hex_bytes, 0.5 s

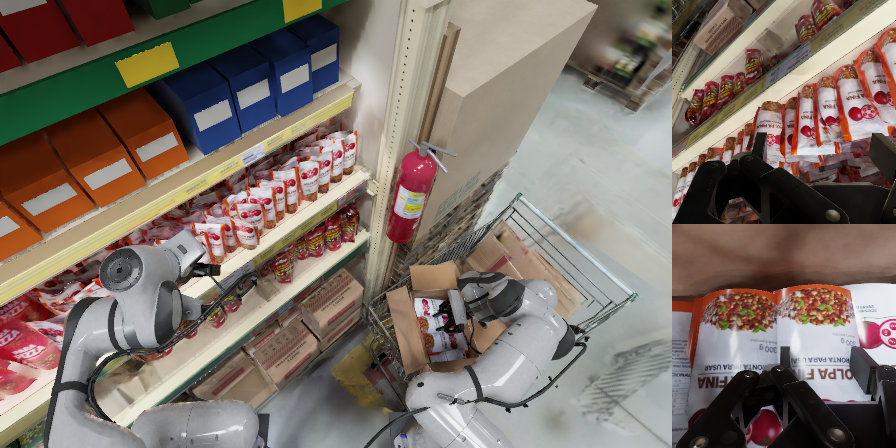R 428 1508 545, -60 79 -6, -8 1 100, 55. L -344 840 439, -2 88 47, -100 -3 2, 89. Camera 1133, 1 82 57, 100 -1 0

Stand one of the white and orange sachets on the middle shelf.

7F07E88588008008005ED800800800800800800004
